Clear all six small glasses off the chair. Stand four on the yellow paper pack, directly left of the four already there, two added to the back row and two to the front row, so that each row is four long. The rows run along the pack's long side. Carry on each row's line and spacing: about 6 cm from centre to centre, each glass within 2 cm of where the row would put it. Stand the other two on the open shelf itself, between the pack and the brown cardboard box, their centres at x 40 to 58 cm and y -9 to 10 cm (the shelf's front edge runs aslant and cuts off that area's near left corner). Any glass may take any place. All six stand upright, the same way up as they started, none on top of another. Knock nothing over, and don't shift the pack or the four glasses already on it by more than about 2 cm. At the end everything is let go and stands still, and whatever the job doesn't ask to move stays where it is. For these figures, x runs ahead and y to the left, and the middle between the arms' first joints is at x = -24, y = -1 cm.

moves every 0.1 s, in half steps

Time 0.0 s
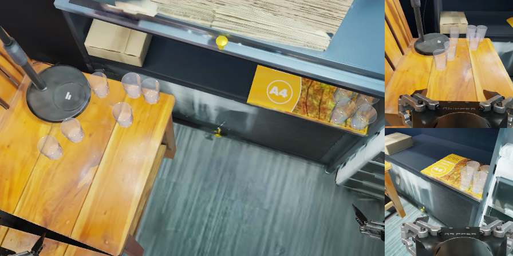C571 R599770304475560576594496534104e600729158 L406770287524559577596499471104e436732154

L501504515
L503508531502496500500
L505510548504494499495
L508512555505494497495e488520524
L507514561507492497491e488520526
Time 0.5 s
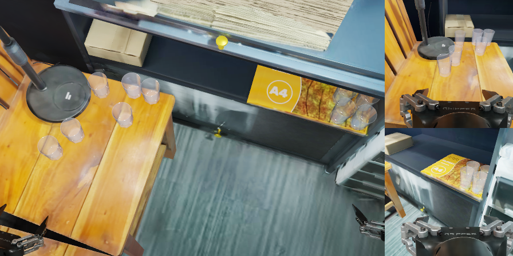C571 R599770304475560576594496534104e600729158 L406772297520557580597499476099e435736159

L509516561507490497494
L510516562507490497491
L509514561507490497494
L509514561507490497491
L509514561507490497494e499524533
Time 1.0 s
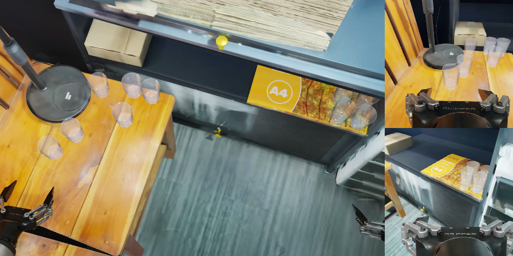C571 R599770304475560576594496534104e600729158 L407776312513552585599499485087e436744167

L508510539504494499500e493506515
L507510532504496501495
L502508535504494501495
L506508536504494499500
L505506524e489502512
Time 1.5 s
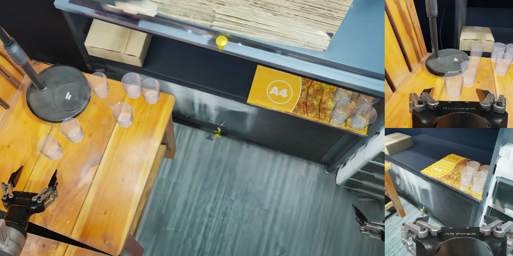C571 R599770304475560576594496534104e600729158 L408777321508549587600500491080e436747172

L504508519e482496506
L502508517
L502506517500498498500
L503504515
L503504513e487494503
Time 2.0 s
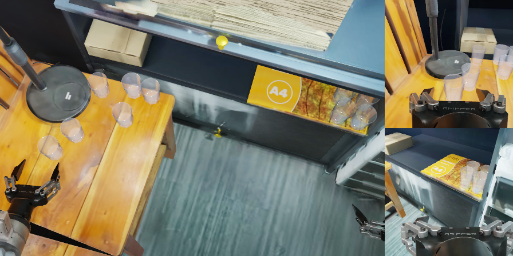C571 R599770304475560576594496534104e600729158 L409778325508548587600499492080e433748175

L502504511e484490500
L502506511502500500500
L504506511
L503504507
Le490494498
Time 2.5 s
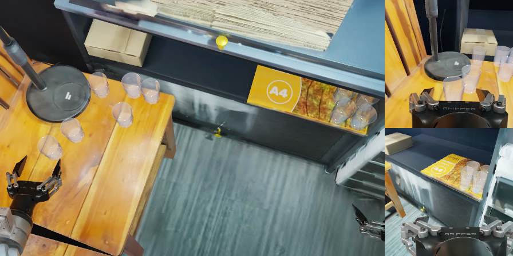C571 R599770304475560576594496534104e600729158 L409779327507547588600499492080e432747176

Le491492496
hold
hold
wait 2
L500514508
L500526518
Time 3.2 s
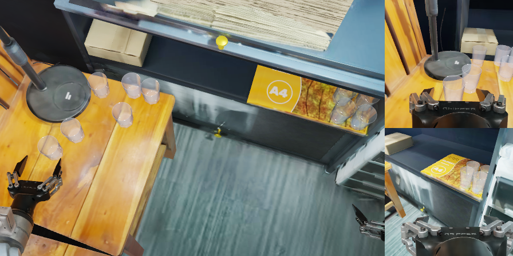C571 R599770304475560576594496534104e600729158 L409781328508547588600499492080e430747176

L502536529
L501538533
L501532533e486506527
L501524531e484502525
L502516525500500502479
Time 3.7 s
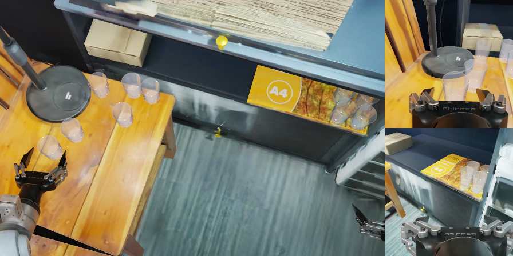C571 R599770304475560576594496534104e600729158 L409789336507547588600499492078e428749182

L503510521500498500479
L501504513500500500460
L501500506500500500466
L500500502500500500477
L500500502500500500482
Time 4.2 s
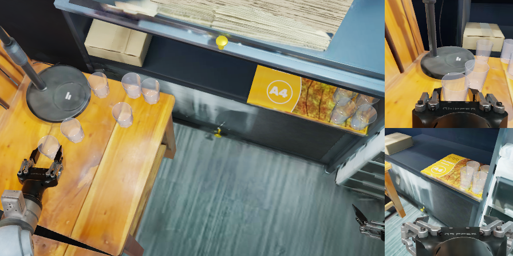C571 R599770304475560576594496534104e600729158 L410789338507547588600499492048e428750185

L500500500500500500482
L500500500500500500482
L500482500
L500464500
L500434502
L498418502e468476495
L497440503e472480496
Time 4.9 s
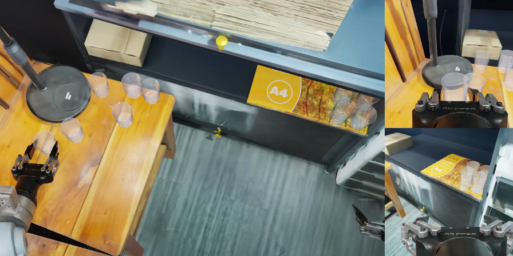C571 R599770304475560576594496534104e600729158 L410778338507548588600499493048e425748184

L500478502
hold
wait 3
L502480500
L504462501
L519444504
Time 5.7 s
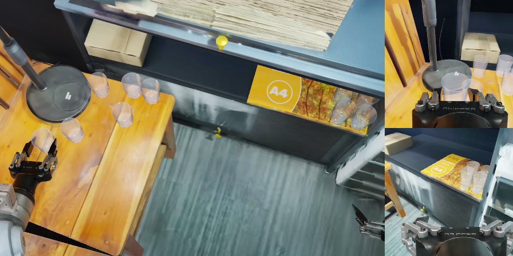C571 R599770304475560576594496534104e600729158 L411774338507548587600499493048e423746184

L535442508e471480500
L557454513502506500490e469478501
L569478512500508502490
L575494513500508500490
L579492514502508500490e481490510
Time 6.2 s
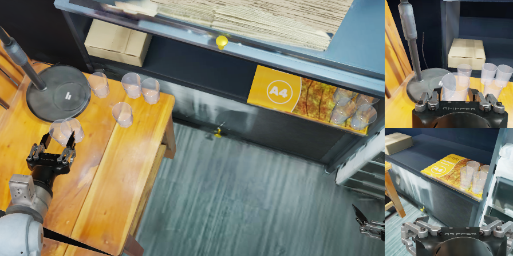C571 R599770304475560576594496534104e600729158 L424767340510548587599499489048e420745186

L575496515502508500490e471482512
L577496513500510500490
L576498515500510500490
L574492519502510500490e475492529
L574494519502510498490e468486534
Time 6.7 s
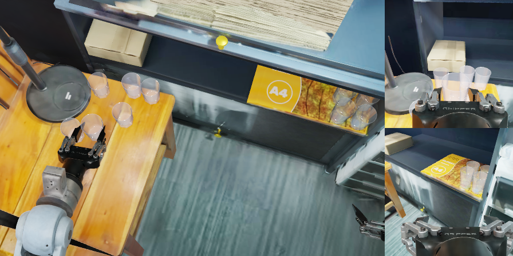C571 R599770304475560576594496534104e600729158 L442767344516548586598499482048e415743191

L574496519500510500490
L575498521500510500490
L572492525502510500490e479496547
L570494526502510500490e472490553
L568496528500512500490
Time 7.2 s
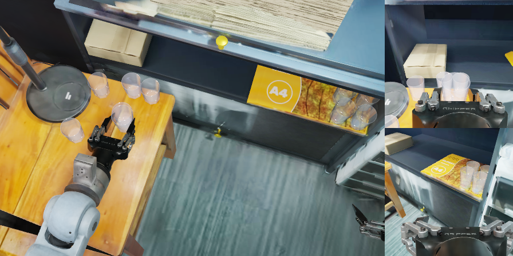C571 R599770304475560576594496534104e600729158 L460767349523548585597500474048e411743202

L569500530500510500490
L564500533502510500490
L566506536500510500490e488496563
L561510537500510500490e482488568
L557512538502510500490
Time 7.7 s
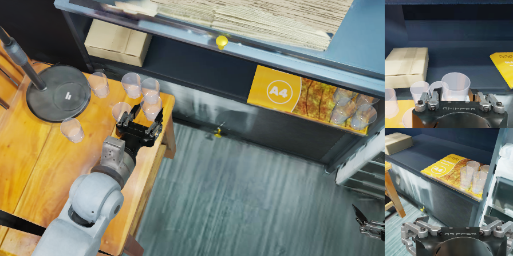C571 R599770304475560576594496534104e600729158 L476768358530548583594499466048e411744217

L557516540500508500490
L558518542500508500490e508502563
L556518542500510500490e503494566
L550524542500508502490
L551524545502508500490
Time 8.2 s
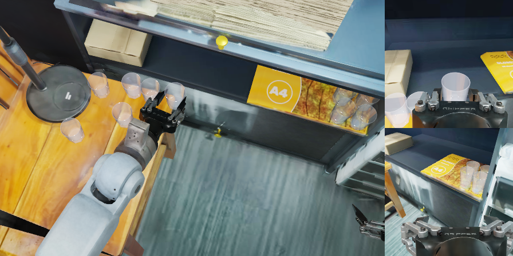C571 R599770304475560576594496534104e600729158 L490774367536548580591500459048e415746231

L554526543500508500490
L547528544500506500490e517496559
L549526544500506500490e517492559
L547530544500506502490
L549528546
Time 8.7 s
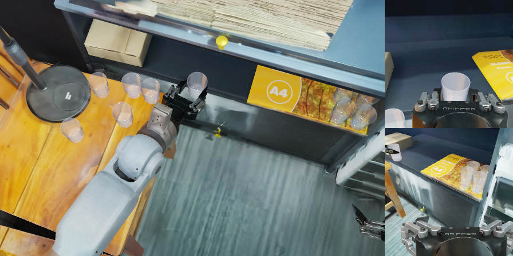C571 R599770304475560576594496534104e600729158 L502780377541548578589499454048e421747243

L545526547500504500490
L526514531e514492536
L516512530e511490533
L517512535
L521512534
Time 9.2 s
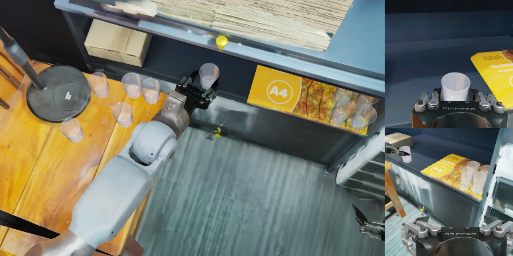C571 R599770304475560576594496534104e600729158 L510785386542548577588499453048e427747253

L513508524
L508510518
L507512514
L508512512e500490516
L506510512e498488516
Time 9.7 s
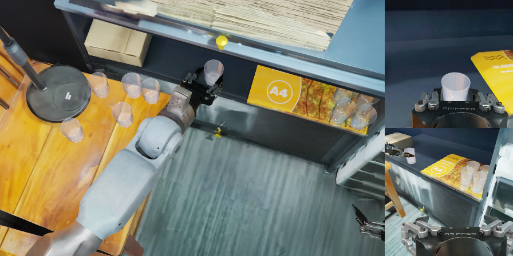C571 R599770304475560576594496534104e600729158 L513788390542548577588499452048e430747257

L502508511
L500508510
L506506510
L506506510
L505502507
